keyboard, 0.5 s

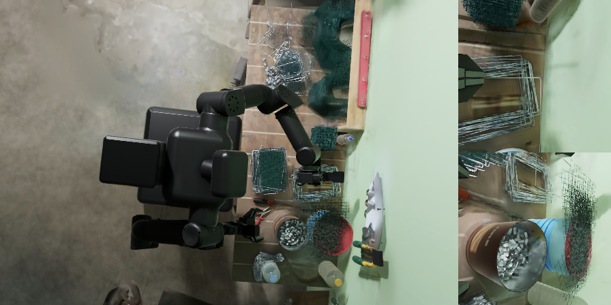R 176 1922 -309, 82 58 0, 1 -1 -100, 107. L 420 1934 -92, 38 93 -1, -2 0 -100, 3. Camera 2085, 1 100 0, 100 -1 0

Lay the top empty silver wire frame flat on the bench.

L> a52 r17 w5 e2 x3
